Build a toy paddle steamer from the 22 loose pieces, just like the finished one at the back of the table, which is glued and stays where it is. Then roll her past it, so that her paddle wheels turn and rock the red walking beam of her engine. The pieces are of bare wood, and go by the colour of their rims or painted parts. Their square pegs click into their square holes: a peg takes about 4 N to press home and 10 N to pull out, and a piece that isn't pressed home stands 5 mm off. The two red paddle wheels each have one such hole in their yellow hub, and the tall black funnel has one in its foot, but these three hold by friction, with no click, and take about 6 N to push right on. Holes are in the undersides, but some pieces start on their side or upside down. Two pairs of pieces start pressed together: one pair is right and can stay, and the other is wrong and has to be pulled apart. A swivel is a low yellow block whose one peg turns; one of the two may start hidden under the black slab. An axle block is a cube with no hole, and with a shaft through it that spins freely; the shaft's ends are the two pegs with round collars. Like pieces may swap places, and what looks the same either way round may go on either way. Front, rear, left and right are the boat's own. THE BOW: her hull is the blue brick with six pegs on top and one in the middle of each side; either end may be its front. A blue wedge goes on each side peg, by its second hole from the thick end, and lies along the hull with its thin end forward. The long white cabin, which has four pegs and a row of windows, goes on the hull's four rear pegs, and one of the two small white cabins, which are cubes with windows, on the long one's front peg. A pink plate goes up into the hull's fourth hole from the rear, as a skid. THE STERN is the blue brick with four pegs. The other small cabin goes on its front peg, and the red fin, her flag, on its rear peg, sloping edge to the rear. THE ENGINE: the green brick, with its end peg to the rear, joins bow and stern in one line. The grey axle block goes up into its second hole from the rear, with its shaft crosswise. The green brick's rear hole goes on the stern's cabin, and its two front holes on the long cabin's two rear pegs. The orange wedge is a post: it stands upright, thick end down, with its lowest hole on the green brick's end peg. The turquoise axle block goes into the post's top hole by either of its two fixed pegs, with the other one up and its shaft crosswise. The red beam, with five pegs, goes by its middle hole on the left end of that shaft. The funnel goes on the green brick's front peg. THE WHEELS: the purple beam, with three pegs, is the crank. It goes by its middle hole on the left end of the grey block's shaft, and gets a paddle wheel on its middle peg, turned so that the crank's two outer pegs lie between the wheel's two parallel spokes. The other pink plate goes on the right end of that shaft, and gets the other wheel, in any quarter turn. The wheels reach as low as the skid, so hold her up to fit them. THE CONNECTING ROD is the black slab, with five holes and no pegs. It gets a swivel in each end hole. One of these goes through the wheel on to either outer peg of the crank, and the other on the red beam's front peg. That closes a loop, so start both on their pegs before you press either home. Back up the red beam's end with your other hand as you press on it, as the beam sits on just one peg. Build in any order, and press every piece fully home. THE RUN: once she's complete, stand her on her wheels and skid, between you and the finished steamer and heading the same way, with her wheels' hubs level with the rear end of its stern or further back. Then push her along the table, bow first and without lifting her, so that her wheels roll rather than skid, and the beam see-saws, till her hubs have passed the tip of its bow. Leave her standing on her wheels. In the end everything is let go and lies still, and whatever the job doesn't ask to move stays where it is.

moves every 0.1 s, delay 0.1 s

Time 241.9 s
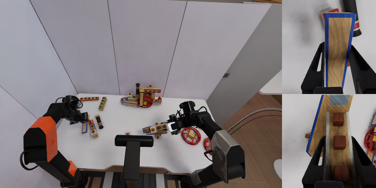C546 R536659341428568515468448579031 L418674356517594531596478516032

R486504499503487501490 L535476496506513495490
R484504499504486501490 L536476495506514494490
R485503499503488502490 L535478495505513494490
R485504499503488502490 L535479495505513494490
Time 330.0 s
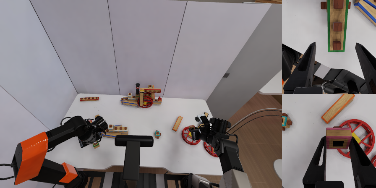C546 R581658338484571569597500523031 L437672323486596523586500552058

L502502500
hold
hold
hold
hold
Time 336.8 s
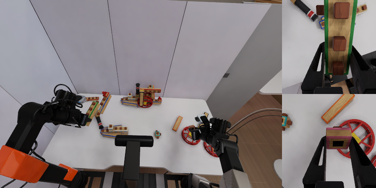C546 R581658338484571569597500523031 L439638339527588540592490462032

L527525520494519506490
L528524517495520505490
L528525516495520505490
L529526515496520505490
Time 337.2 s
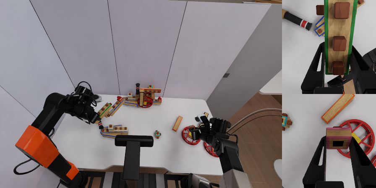C546 R581658338484571569597500523031 L447645344528591530581494441032

L529527514496519505490
L529529510496520505490
L529530508496520505490
L529531505497520505490
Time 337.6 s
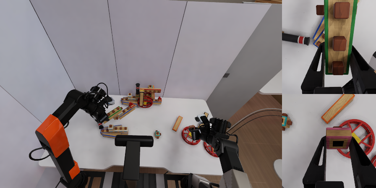C546 R581658338484571569597500523031 L459655349527594519559499420032

L528531503497520505490
L526532499496520506490
L526532498496519506490
L526534496496519505490
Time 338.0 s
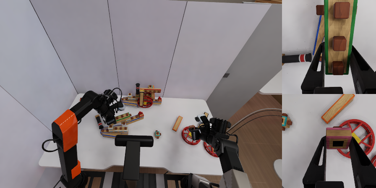C546 R581658338484571569597500523031 L467664350525596511538501408032

L523532494496518505490
L515523494496512504490
L511519495497509502490
L510518496498508501490
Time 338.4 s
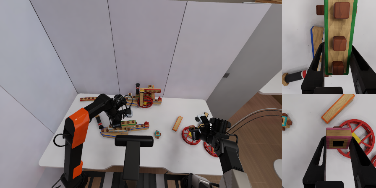C546 R581658338484571569597500523031 L474673349521598504518500402032

L509518495498508502490
L507516494497507502490
L505512496498504501490
L503513495497502501490
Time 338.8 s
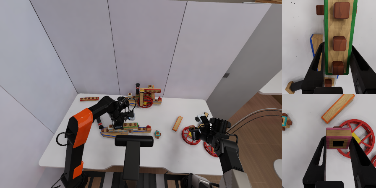C546 R581658338484571569597500523031 L477678348520598502508501400032

L502511497
L502508498
L501508497499501500490
L500508497
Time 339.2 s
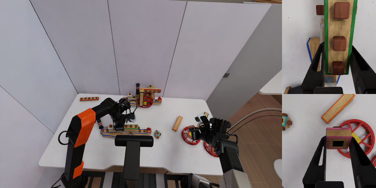C546 R581658338484571569597500523031 L478682348519598501507500400032

L500508496
L499506496
L499506496497501501490
L499506496497501501490
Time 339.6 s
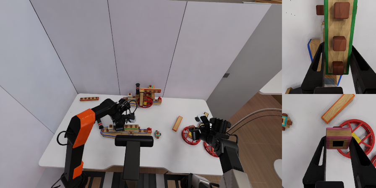C546 R581658338484571569597500523031 L478682348520598503507501400032

L499506496497500502490
L499506496497500501490
L500505497
L500505497
L500505497
L500505497
L500505497
L500505497
L500505497
L500505497
L500505497
L500505497
L500500498
L500496497
L497493501497502499490
